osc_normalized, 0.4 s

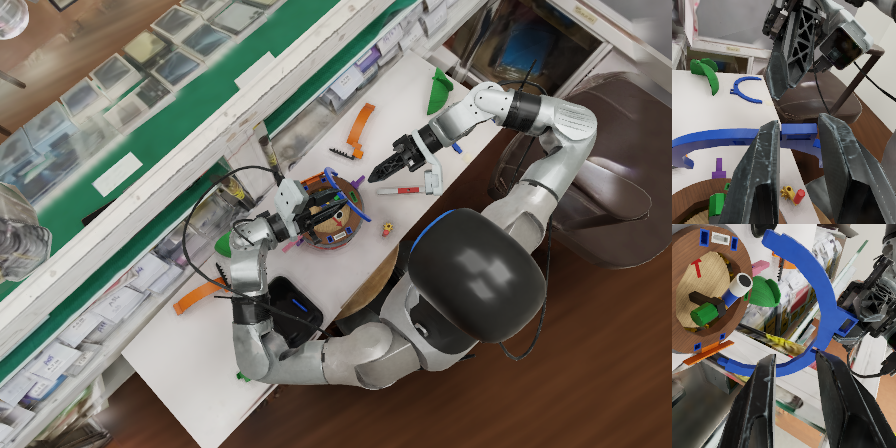R 227 -71 220, 22 86 -47, -11 49 86, 20. L 239 5 234, -23 -97 -10, -94 20 26, 19. Camera 82 155 919, 18 -16 -97, -67 -74 0

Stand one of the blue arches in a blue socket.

[0.088, -0.179, -0.076, 0.212, 0.565, -0.378, 0.52, -0.006, -0.020, -0.201, 0.327, -0.388, -0.149, 1.00]
